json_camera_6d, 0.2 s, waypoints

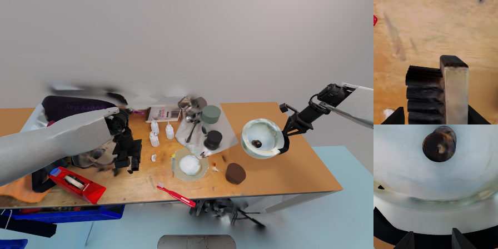R 468 37 617, -33 68 66, 51 -46 73, 28. L -231 162 575, 6 85 53, -98 14 -12, 44. Base. Head 0 48. Camera 656, 0 -66 -75
{"right": {"position": [0.468, 0.037, 0.617], "rotation": [-0.796, -0.574, 0.190, 0.506, -0.461, 0.729], "gripper": 0.028}, "left": {"position": [-0.231, 0.162, 0.575], "rotation": [0.177, 0.511, -0.841, -0.982, 0.143, -0.120], "gripper": 0.044}, "base": [0.000, 0.000, 0.000], "head": [0.000, 0.846]}

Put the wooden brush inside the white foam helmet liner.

{"right": {"position": [0.518, 0.043, 0.593], "rotation": [-0.777, -0.609, 0.162, 0.537, -0.506, 0.675], "gripper": 0.029}, "left": {"position": [-0.185, 0.138, 0.562], "rotation": [0.351, 0.468, -0.811, -0.930, 0.275, -0.244], "gripper": 0.034}, "base": [0.000, 0.000, 0.001], "head": [0.000, 0.846]}
